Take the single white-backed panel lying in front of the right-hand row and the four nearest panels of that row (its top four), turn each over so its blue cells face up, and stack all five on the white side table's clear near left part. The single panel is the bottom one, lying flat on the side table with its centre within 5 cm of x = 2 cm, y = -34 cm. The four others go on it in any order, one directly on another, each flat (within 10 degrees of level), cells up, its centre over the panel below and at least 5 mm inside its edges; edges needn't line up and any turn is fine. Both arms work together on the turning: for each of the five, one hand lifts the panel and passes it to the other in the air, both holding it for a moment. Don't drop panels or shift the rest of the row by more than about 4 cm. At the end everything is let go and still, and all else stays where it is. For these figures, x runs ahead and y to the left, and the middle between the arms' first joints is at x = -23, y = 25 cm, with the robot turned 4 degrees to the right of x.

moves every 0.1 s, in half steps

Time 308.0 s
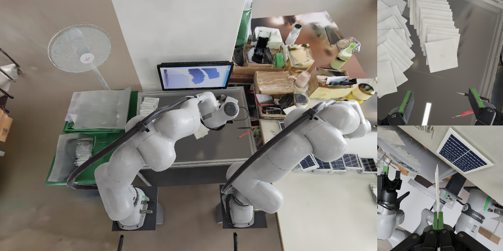C562 R640763364410544497532561428002e614667330 L553780413503591541591481536091e467669322

R528526497615440497498 L509556529505490510500
R530554493589454495498 L510556527505492510500
R527580490568466494498 L510558525505492510500
R521598488558470497498 L511558523505492510500
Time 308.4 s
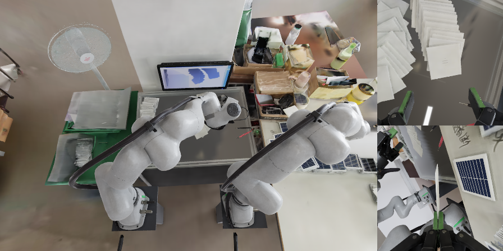C562 R642767364411545497544584469002e616667328 L553785416499591542591483539091e471673324

R517602489554472497498 L512556521505492510500
R514598490553472499498 L512556521505492510500
R515578493539480499498 L512554519505492510500
R518560496522488497498 L513554517506492508500
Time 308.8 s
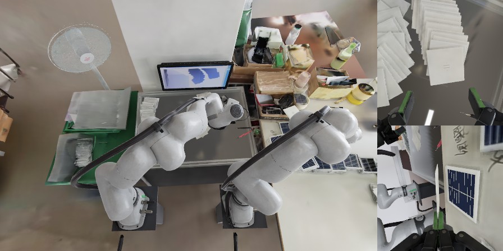C562 R641779362411545496545589496002e620671329 L553791419493590543590486542091e475678326

R520542498512494496498 L513554517506492508500
R521532501506496494498 L512554515506494508500
R521524501506498494498 L513552513506494508500
R521522501505498493498 L511550512504494508500
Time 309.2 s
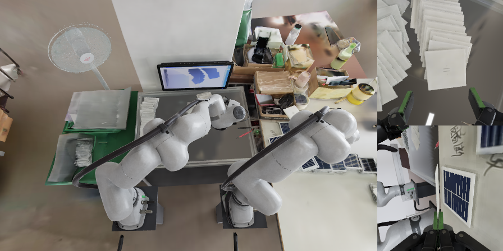C562 R640783362411545496545590501002e621673330 L554796421489589544588489545091e479684327

R522520499504500495498 L511548510504494508500
R520520498 L511548510504494508500
R520518498 L512546508504494508500
R520518498 L513546506504494506500
